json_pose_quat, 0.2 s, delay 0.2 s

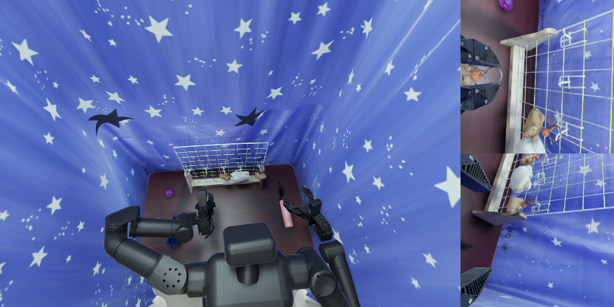R 371 -276 255, 87 35 -34, 37 -93 0, 108. L 379 175 205, 73 5 -68, 8 -100 0, 29. Camera 7 35 1316, 49 0 -87, -5 -100 -2
{"right": {"position": [0.371, -0.276, 0.255], "rotation": [0.109, -0.804, -0.155, -0.563], "gripper": 0.108}, "left": {"position": [0.379, 0.175, 0.205], "rotation": [0.014, -0.916, -0.036, -0.400], "gripper": 0.029}}

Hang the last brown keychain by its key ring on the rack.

{"left": {"position": [0.408, 0.222, 0.222], "rotation": [0.020, -0.874, -0.034, -0.484], "gripper": 0.015}}
